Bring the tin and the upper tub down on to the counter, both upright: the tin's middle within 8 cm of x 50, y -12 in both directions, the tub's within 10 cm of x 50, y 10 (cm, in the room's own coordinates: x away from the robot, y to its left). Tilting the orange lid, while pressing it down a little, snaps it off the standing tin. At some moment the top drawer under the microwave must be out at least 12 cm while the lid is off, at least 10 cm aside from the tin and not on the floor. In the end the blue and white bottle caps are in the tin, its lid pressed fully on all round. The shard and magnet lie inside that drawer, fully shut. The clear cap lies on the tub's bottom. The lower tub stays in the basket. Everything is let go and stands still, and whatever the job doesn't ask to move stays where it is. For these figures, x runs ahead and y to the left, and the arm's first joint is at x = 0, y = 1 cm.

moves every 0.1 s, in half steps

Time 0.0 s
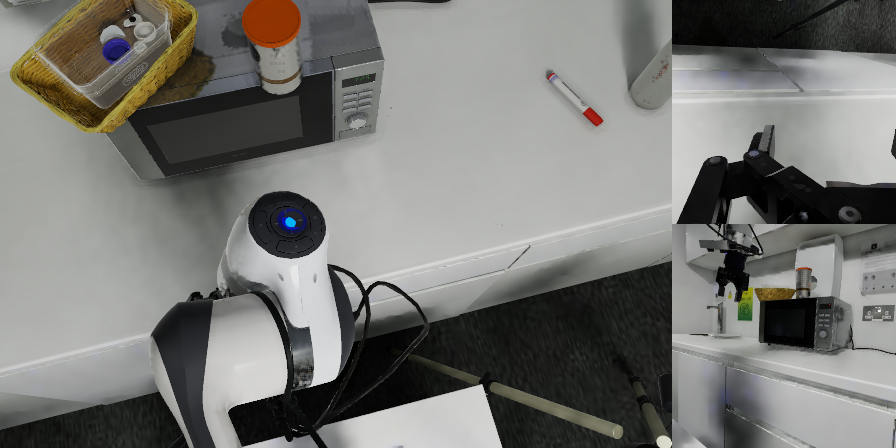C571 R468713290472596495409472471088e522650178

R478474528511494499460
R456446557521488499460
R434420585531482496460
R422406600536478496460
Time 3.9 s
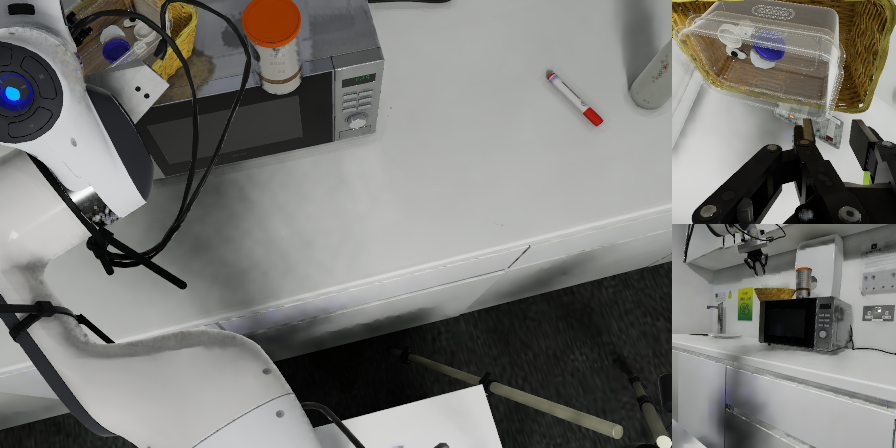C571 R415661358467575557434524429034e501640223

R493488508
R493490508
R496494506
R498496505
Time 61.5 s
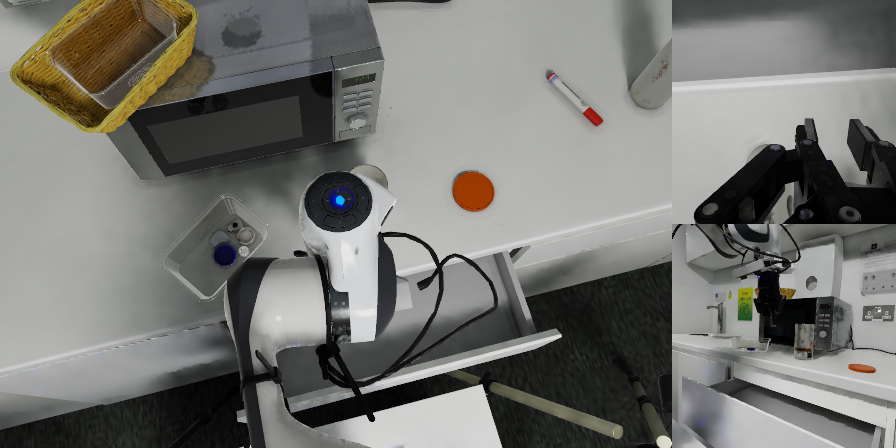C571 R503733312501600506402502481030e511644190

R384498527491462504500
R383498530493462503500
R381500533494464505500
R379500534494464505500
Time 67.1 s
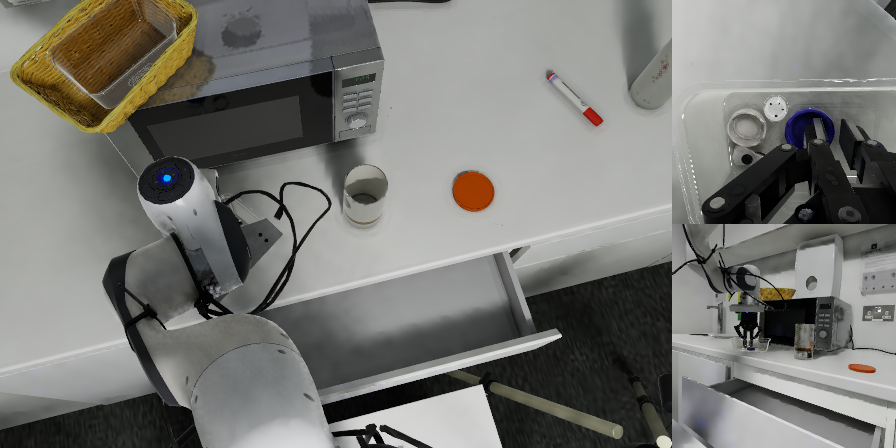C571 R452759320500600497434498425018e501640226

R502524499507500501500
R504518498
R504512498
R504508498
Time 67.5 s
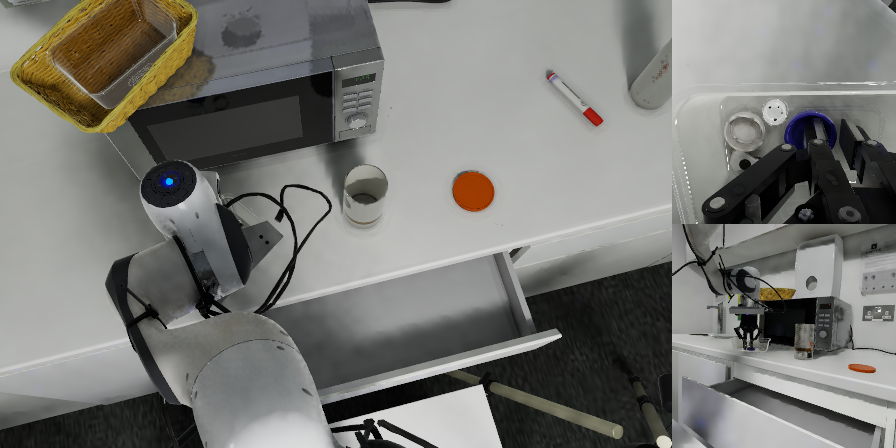C571 R452761320500600498434498425018e501641226

R504508498
R504508498504500500494
R503506496504500500494
R505506496504500498495
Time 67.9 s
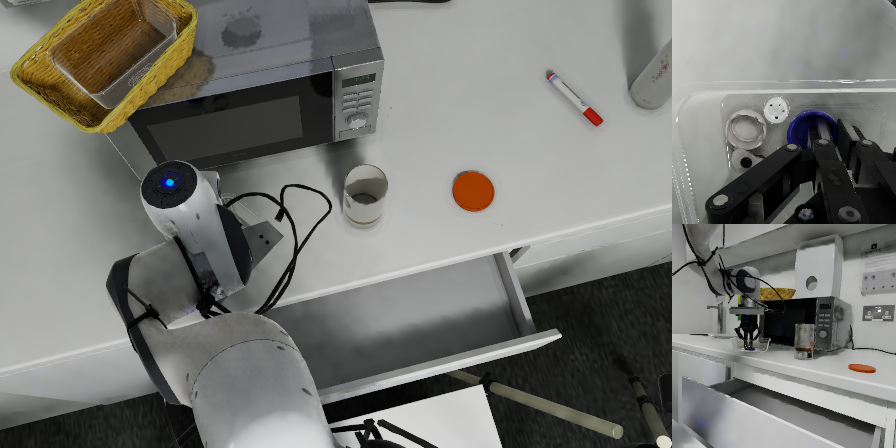C571 R452761321500600498434499425012e501641226

R505506496
R505506496
R505506496
R505506496
R505506496
R505506496
R505506496
R505506496502500499488
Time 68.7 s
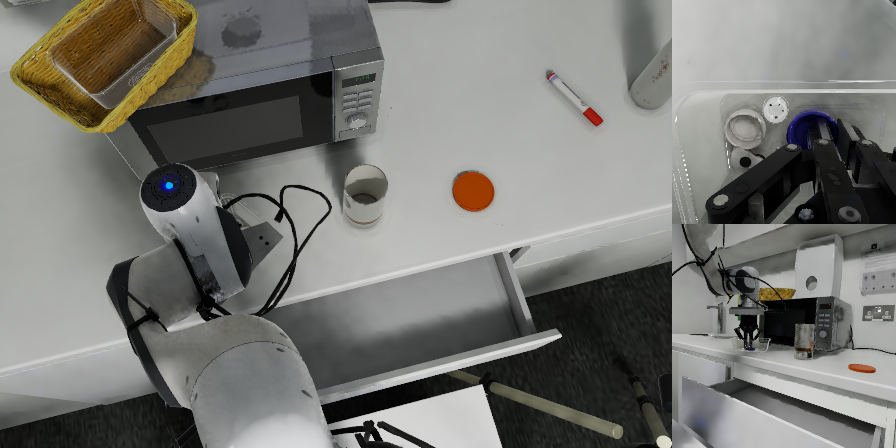C571 R452761321500600500435500424011e501640226

R505506496502502499488
R505506496500502500490
R506508495499502498494
R506506495497502499495
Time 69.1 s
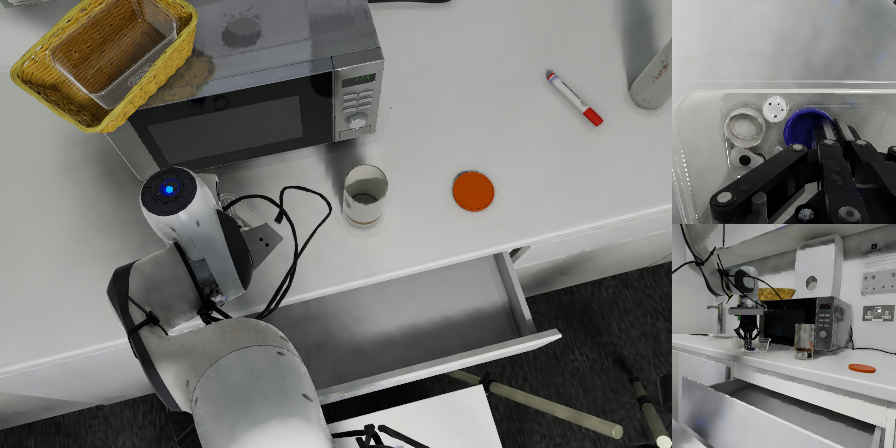C571 R452761321499600501435500424006e501640225

R506506495497502499495
R506506495
R506506495
R506506495
R506506495
R506506495
R506506495
R506506495
R506506495
R506506495
R506506495
R506506495
R506506495
R506506495
R506506495
R506506495
R506506495
R506506495
R505470496
R505434496
R504398498
R499364503
R506344513
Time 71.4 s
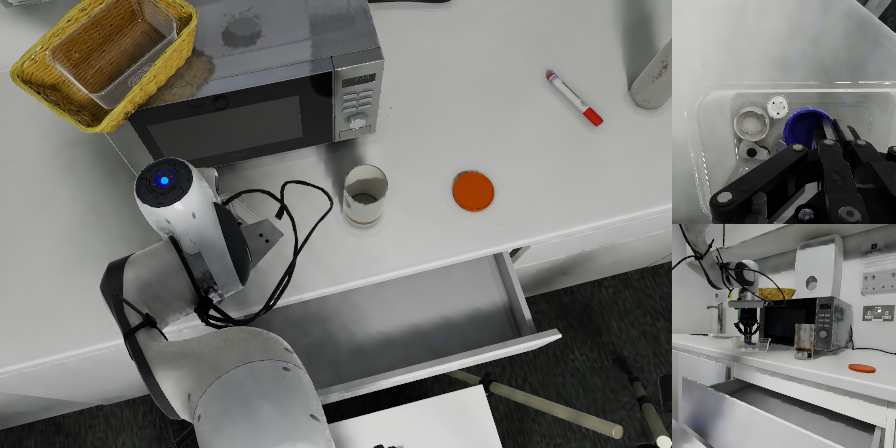C571 R453752320501600499434500425006e503640221

R517338516
R546346527
R570358535
R584384540
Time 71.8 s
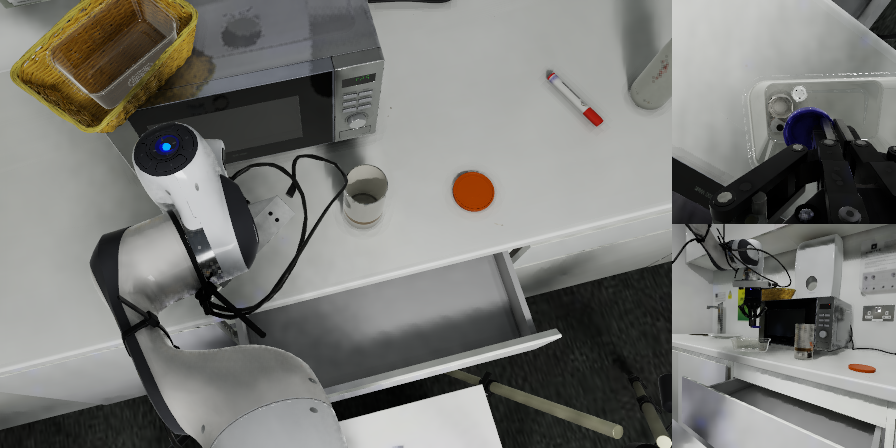C571 R458735322500600500433501426006e506639214

R586406541
R581422539500494500495
R578438538500494500495
R580446537500492500495
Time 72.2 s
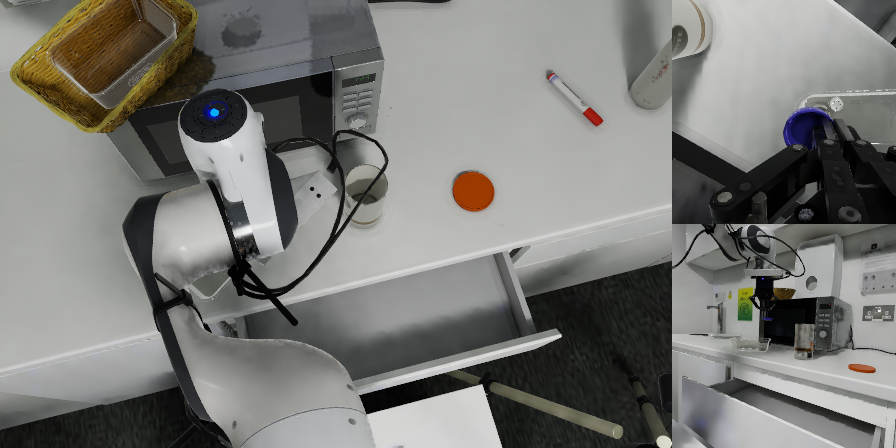C571 R472726327500600501432501427006e508639213

R583450538498492501495
R585456539498494501495
R586462541498494501495
R587468542498494501495
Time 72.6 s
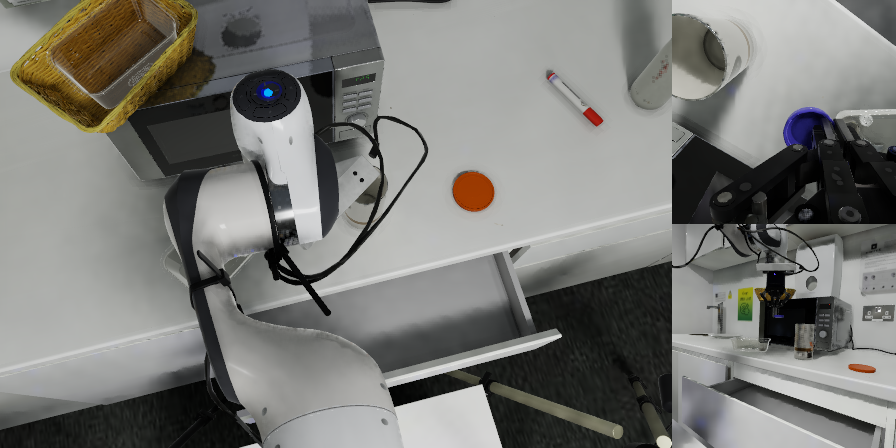C571 R485723331500600501432501427006e509639213

R586474545497492499495
R588476549497492499495
R581476548497494499495
R559476540498494501495
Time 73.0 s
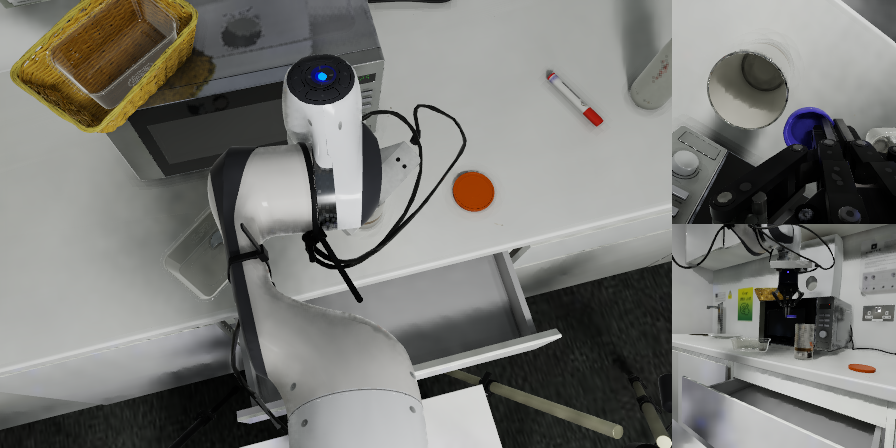C571 R499723336500600501432501427006e510639216

R549474536498494501495
R542474533498492501495
R540472532500492500495
R536472529499494498495
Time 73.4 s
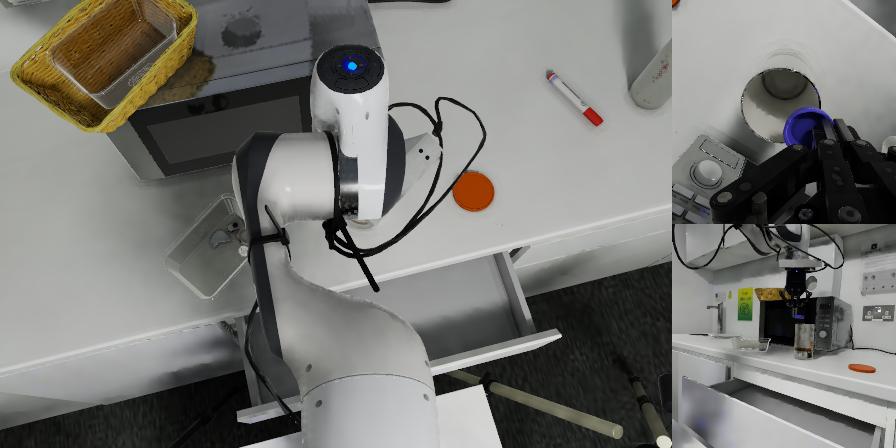C571 R507723339500600501432500426006e510639219

R531474527
R526474525498494501495
R522474523498494501495
R522474523498494501495
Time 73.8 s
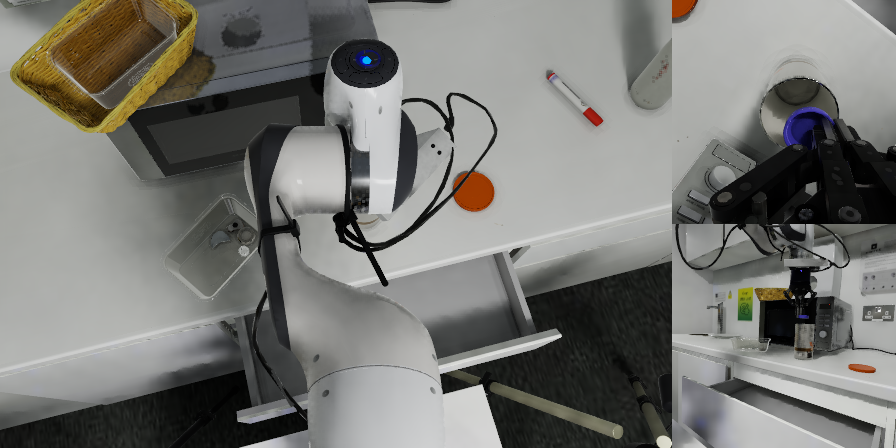C571 R510723341500600500432501426006e510640220

R521474521498494501495
R519474522498494501495
R514474520498494501495
R509474518498494501495
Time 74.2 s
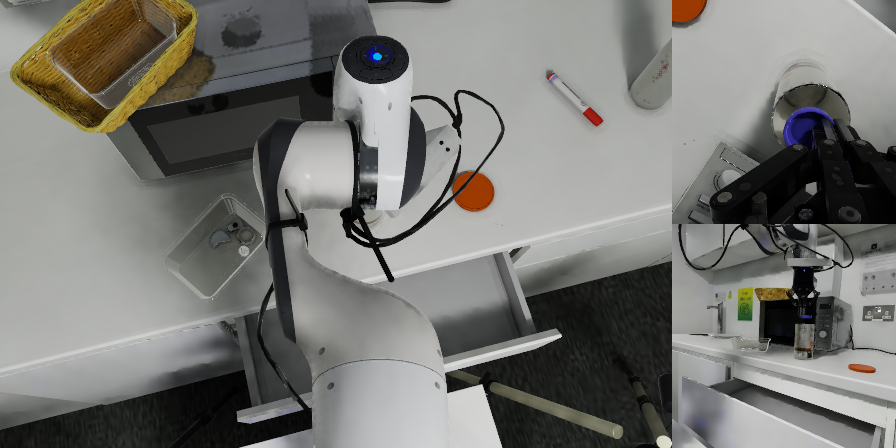C571 R513724342500600500432500426006e511640222

R503474516498494501495
R502474514500494500495
R500474513
R501480511
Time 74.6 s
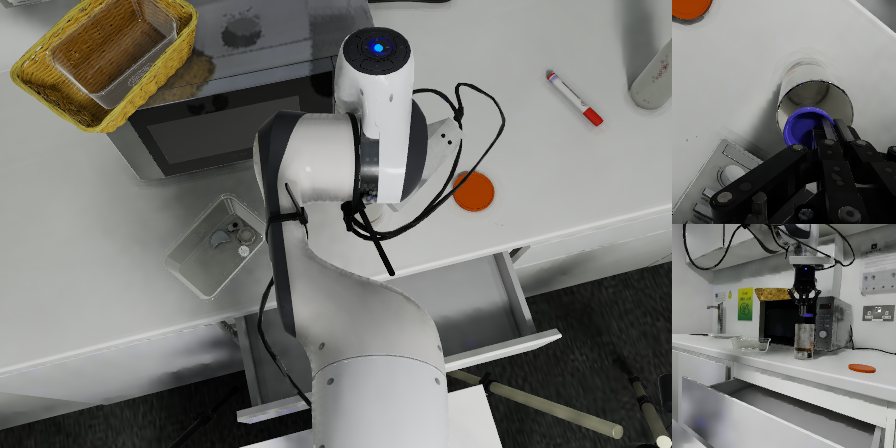C571 R514722343500600500434500425006e510640223

R501486506
R501490506
R500490504
R500490504
R500490504
R500490504
R500490504
R500490504
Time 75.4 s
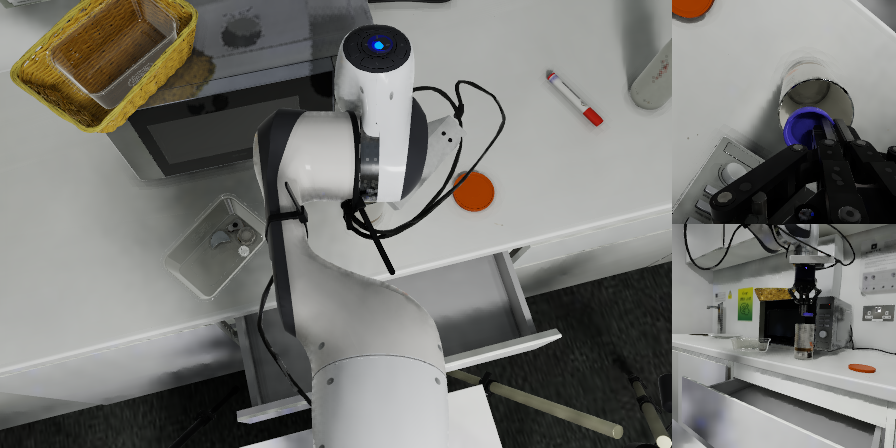C571 R514721343501600500434500425006e510640223

R500492504
R499496503
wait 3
R501520502
R501540502
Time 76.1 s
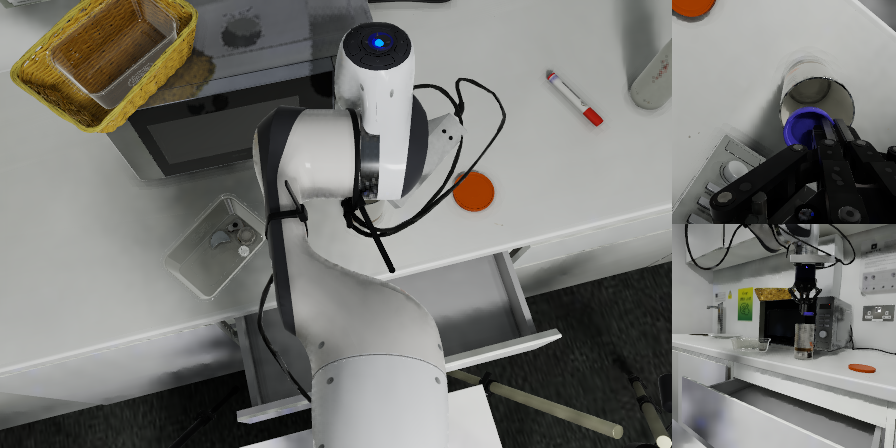C571 R514721343501600500434500425006e510640223

R501556502
R499564503
R498560501
R498542501
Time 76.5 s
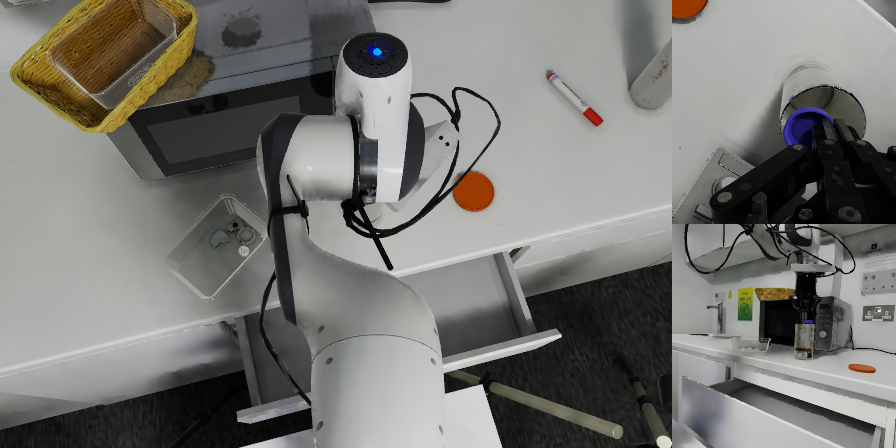C571 R514728344501600498434499425006e510640226

R497532499
R497526499
R497526499
R497528499
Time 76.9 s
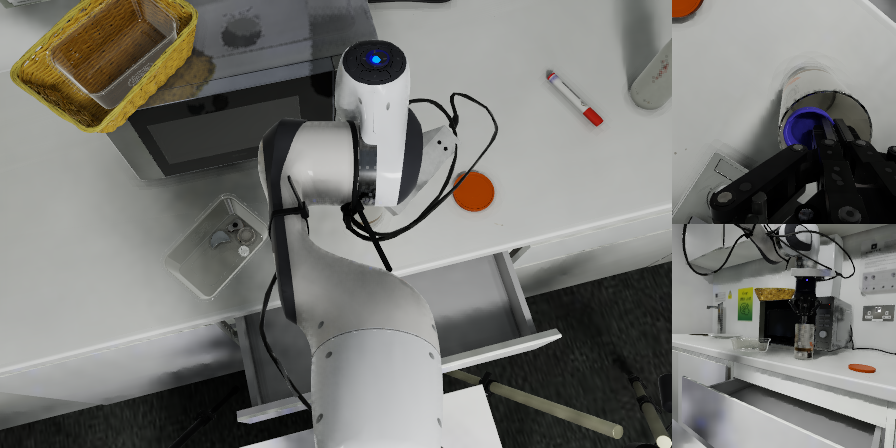C571 R514731344501600498434499425006e510640227

R498530501
R498530501
R498526501
R497520499
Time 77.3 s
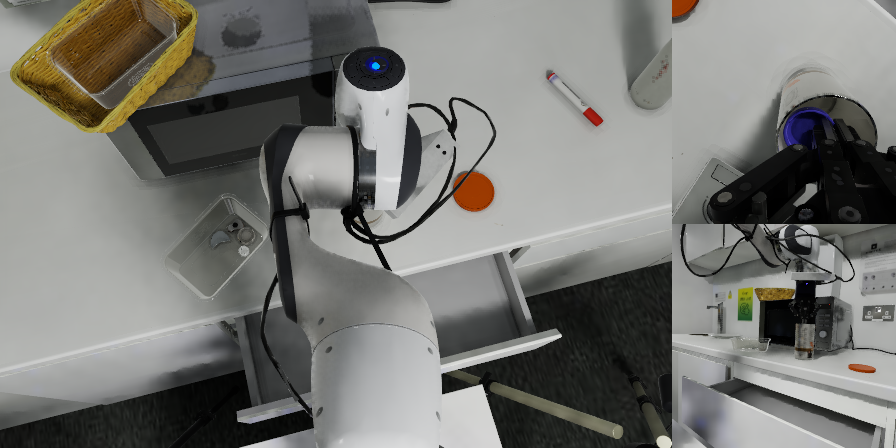C571 R514735344501600498434499425006e510640227

R497514499
R497510499
R497508499
R497508499
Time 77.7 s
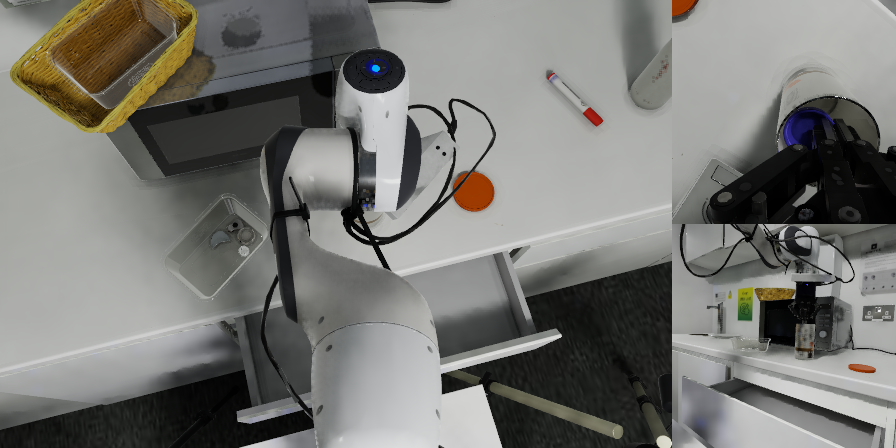C571 R514735344501600498434499425006e510640227

R496506497
R496502495
R496498495
R496494495
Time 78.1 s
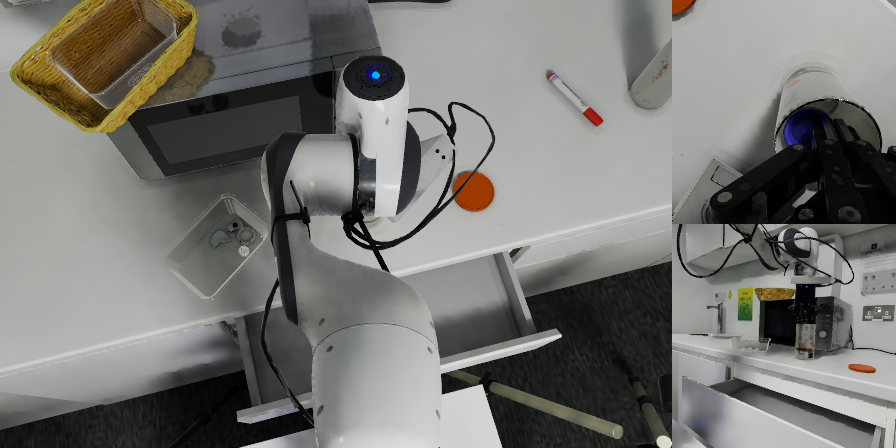C571 R514737344501600500434501425006e510640227

R496494497
R496496497
R496496497
R497498499
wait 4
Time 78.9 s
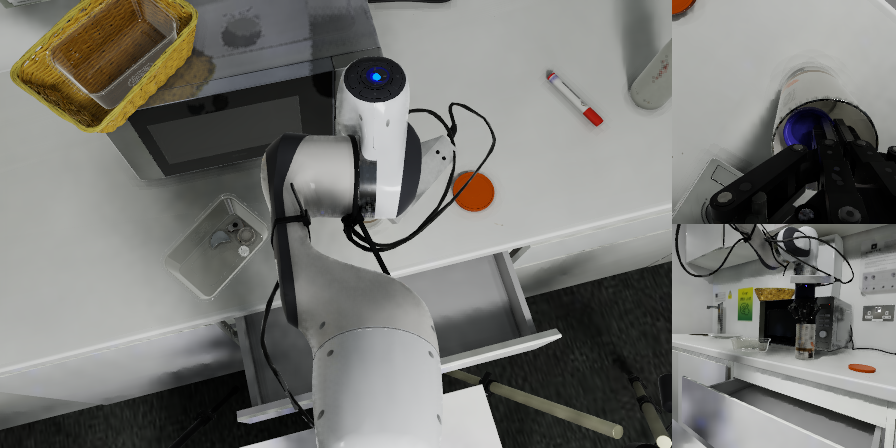C571 R514736344501600500434501425006e510640226

hold
hold
hold
hold
R499498498498500501514
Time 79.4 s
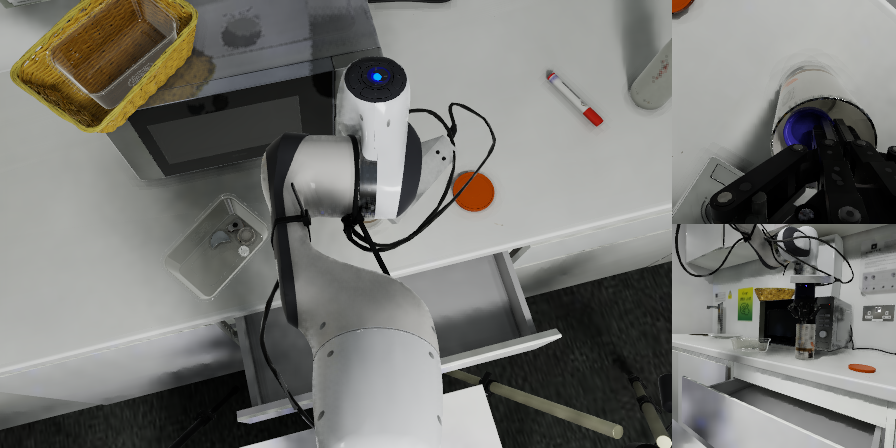C571 R514736344500600500434501425006e510640226

R499500498498500501508
R499500498498500501507
hold
hold
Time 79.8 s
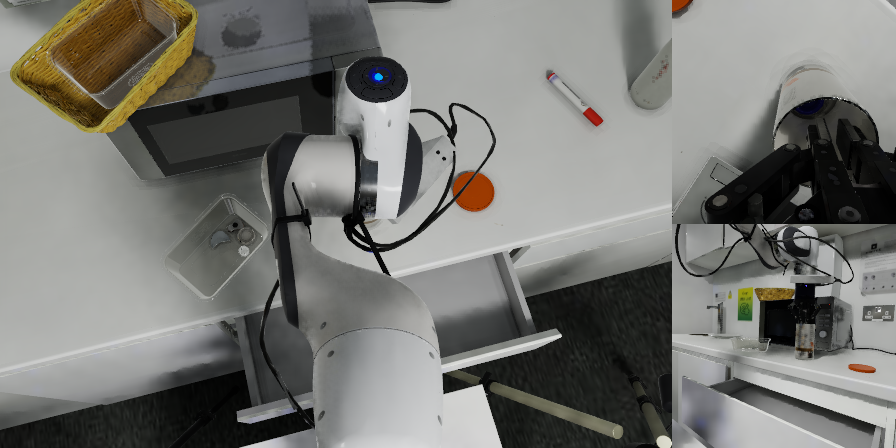C571 R514736344500600501434500425013e510640226

hold
hold
hold
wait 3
R500460500
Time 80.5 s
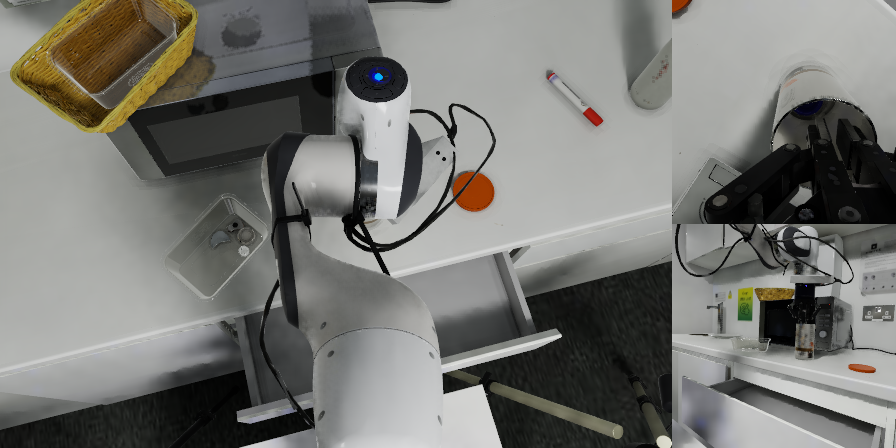C571 R514736343500600500434500425013e510640226

R501420502
R499384503
R497362504
R469396495
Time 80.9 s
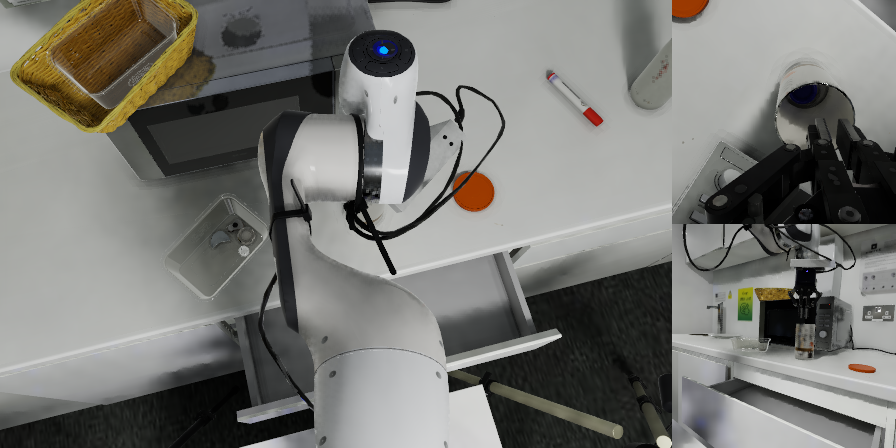C571 R514722343499600500434499425013e510640223

R438438488
R421478483
R408504480498502496527
R406516476498504496527
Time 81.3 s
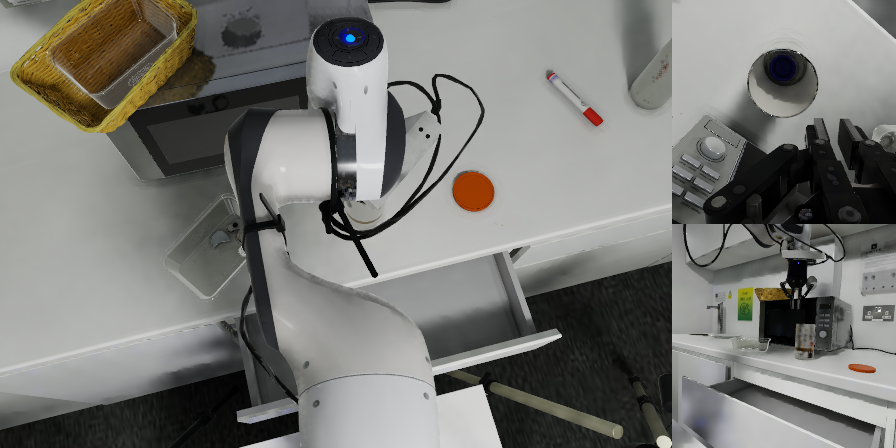C571 R503716341499600500436499423020e510640220

R409520473501504497525
R410524470501506497516
R410524470504506498507
R411524472504506500500
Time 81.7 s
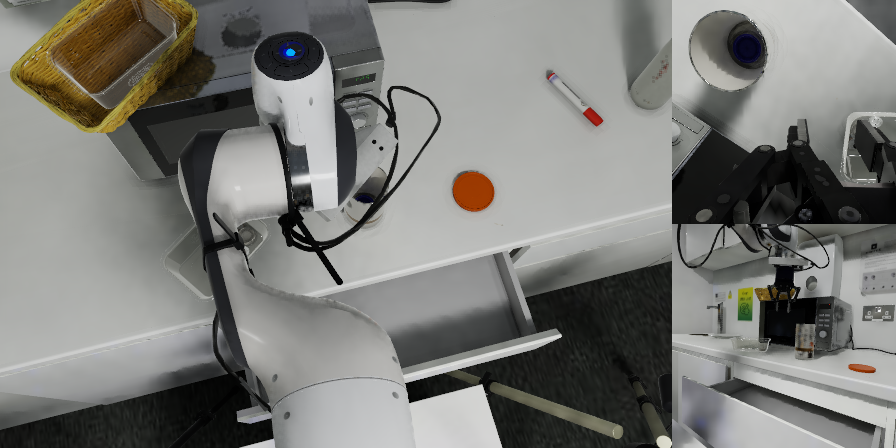C571 R489719336500600497437498423041e509639219

R413534476506506499500
R415542476506506499500
R419548479506506499500
R423556479506506499500
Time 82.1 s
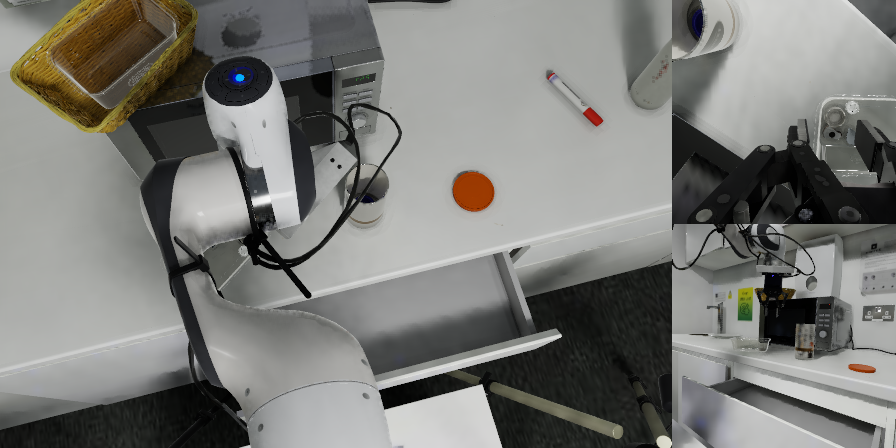C571 R477724332500600498437498422041e507639218

R427562482506506499500
R435564485504506500500
R452552492504506500500
R461548497504506500500
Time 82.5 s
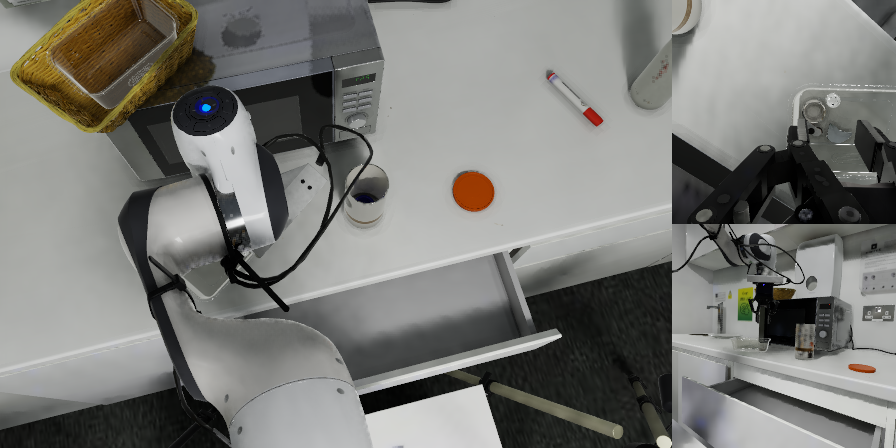C571 R468732329500600498437498422041e506639218

R465544501504506500500
R468542502504506500500
R468540502504506500500
R471534505504506500500
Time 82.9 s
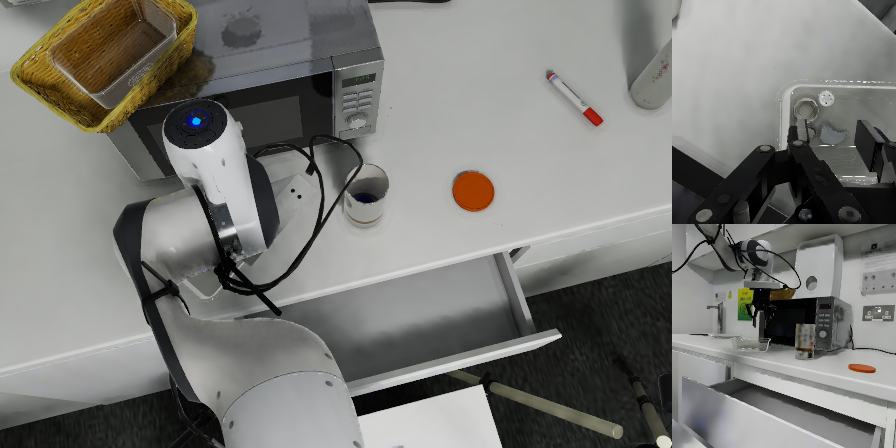C571 R465736328500600498437498422041e506640219

R476530505504504500500
R476526505504504500500
R478526506504506500500
R478526504504506500500
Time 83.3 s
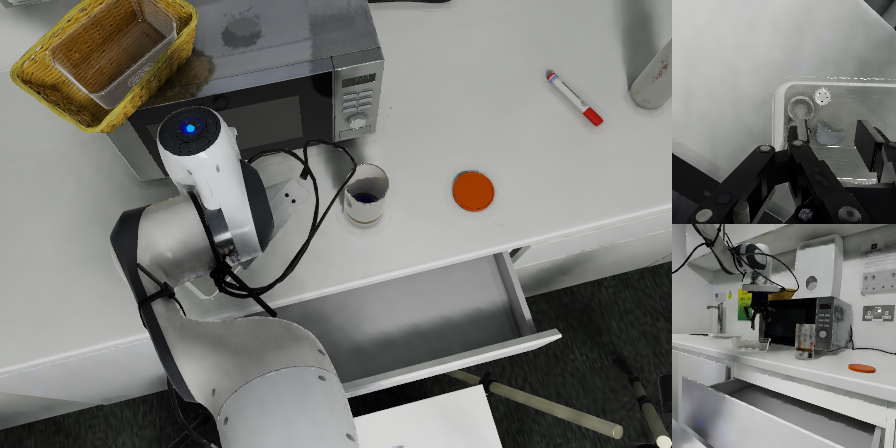C571 R463739327500600498437498422041e505640220

R478524506504506500500
R481520507504506500500
R486516507504506500500
R488512508504506500500
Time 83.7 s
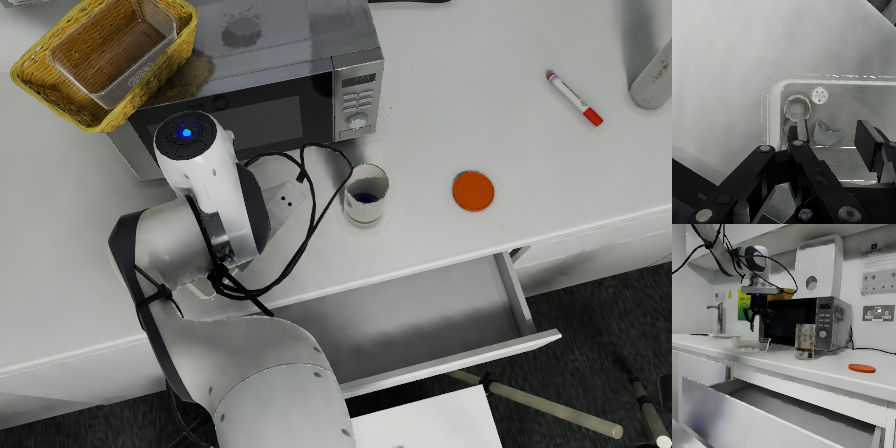C571 R461741327500600498437499422041e505640221

R488510508504504500500
R488510508504504500500
R488510508504504500500
R490510507504504500500
R490510507504504500500
R492510506
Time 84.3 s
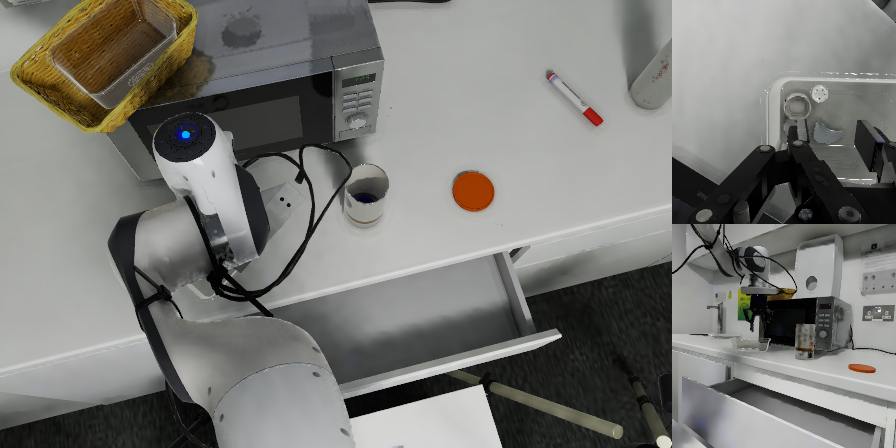C571 R461741327500600499437499422041e505640221

R494508505
R494506505
R494506505
R494506505
R494506505
R494506505
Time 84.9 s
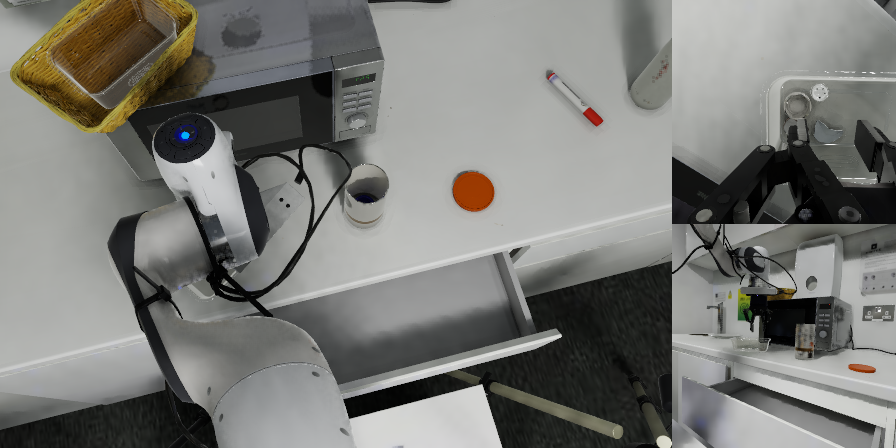C571 R460741327499600500437499423041e505640221

R495506504
R497504504
hold
hold
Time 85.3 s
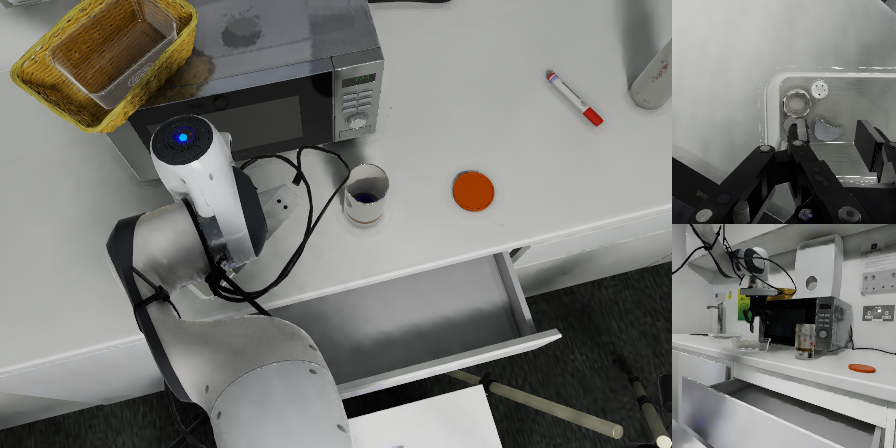C571 R460742328499600500436500423041e504640221

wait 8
R503526501
R504554500
R504580498
R505596496
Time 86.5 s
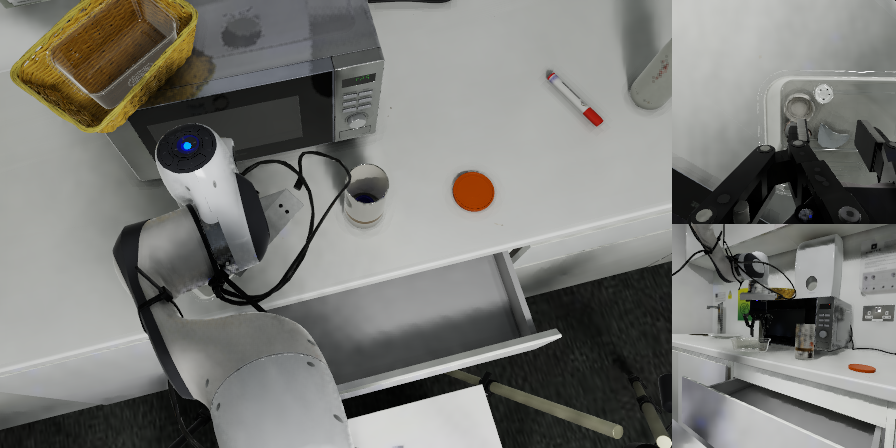C571 R460746328499600501436500423041e504640222

R503582496
R501562497
R501542497
R499530498
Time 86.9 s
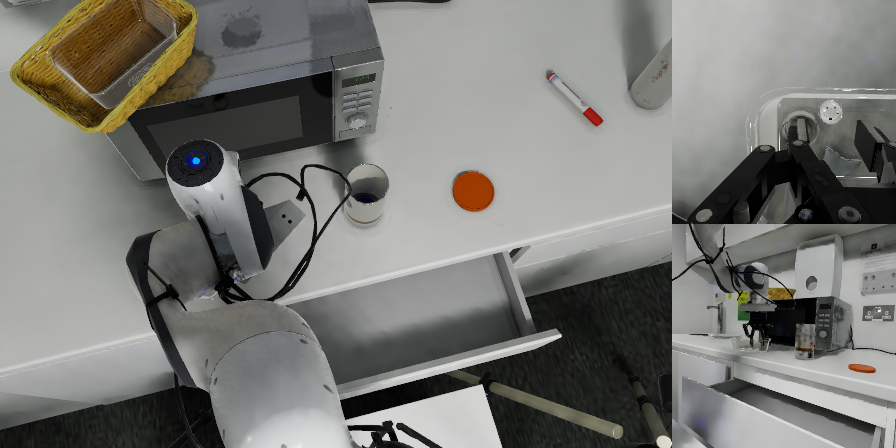C571 R460758328500600500436500423041e502641227

R501526497
R501526497
R501520497
R501514497
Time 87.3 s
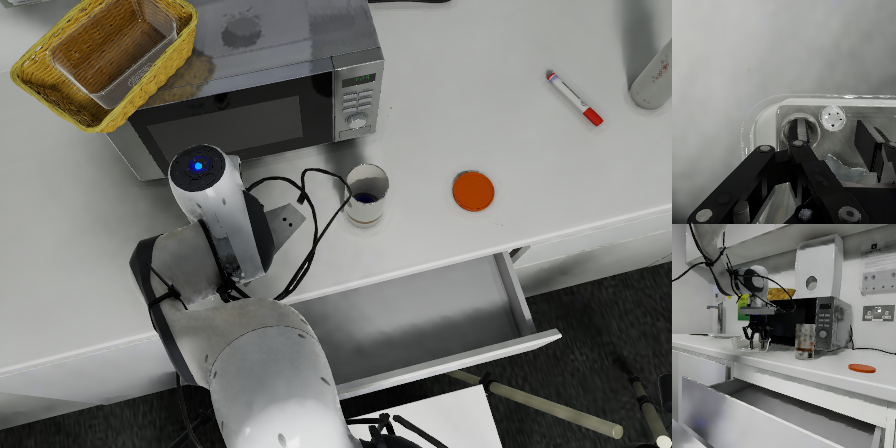C571 R460761327500600500436500423041e502641228

R491508491
R481504485
R475504476
R471504472
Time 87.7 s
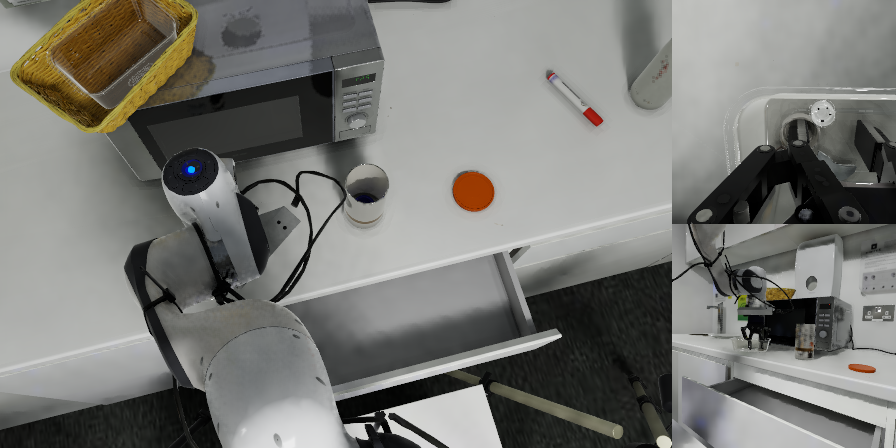C571 R458761327500600500436500423041e501641229

R472504469
R473504467
R475504463
R475502461
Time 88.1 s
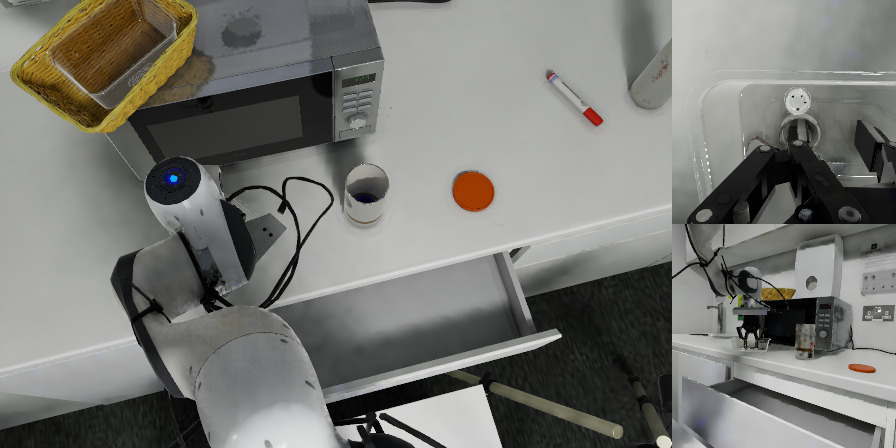C571 R452761323500600501436500423041e501641228

R484502468
R492502475
R502502481
R506502486
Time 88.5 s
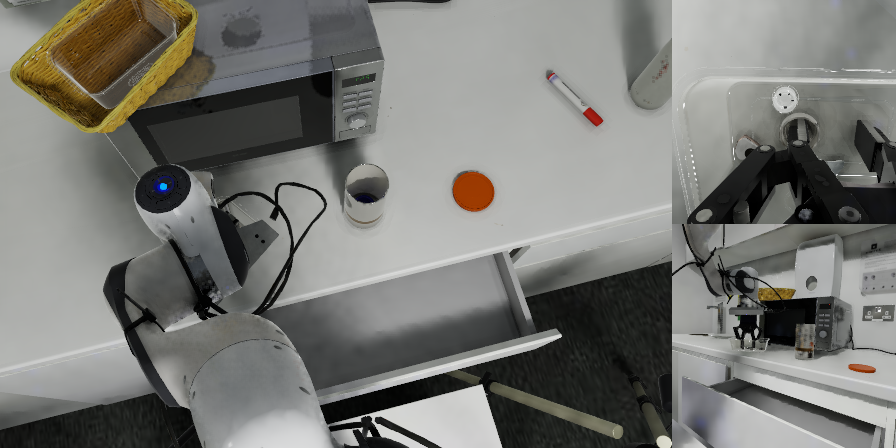C571 R450761321500600501436501423041e501641227

R506480488
R505458491
R512440501
R518428509
